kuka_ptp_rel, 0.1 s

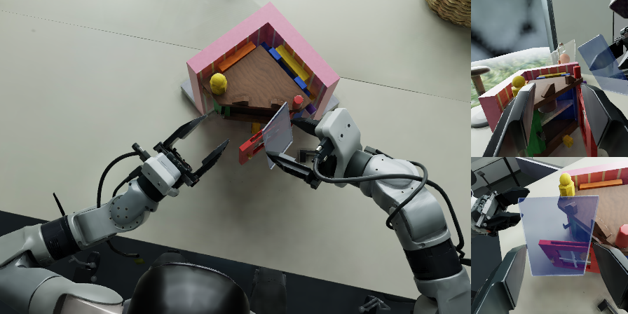R joints -54 -74 32 -10 86 39 35, 303 -60 216, 31 88 -36, 88 -41 -23, 63. L joints -19 63 -40 -37 -37 -13 20, 291 46 221, 77 -60 24, -57 -80 -17, 43. Camera 77 -32 936, 25 5 -97, 20 -98 0

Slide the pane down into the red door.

R: PTP_REL {A1 1.91, A2 1.49, A3 -1.09, A4 -1.43, A5 2.66, A6 -2.41, A7 -3.68}
R: GRIP(23.0)
L: GRIP(44.8)
